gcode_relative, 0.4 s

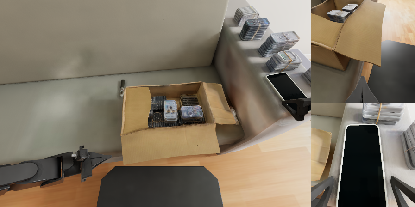R 455 -454 257, 72 5 -69, 16 -98 10, 95. L 302 193 113, 30 -84 -45, -94 -34 0, 0. Base. Camera 216 24 644, 51 0 -86, 0 -100 0

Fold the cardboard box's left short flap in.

T1 G91 G1 X-3.1 Y9.4 Z28.0 A-0.3 B0.3 C2.5 S80.3
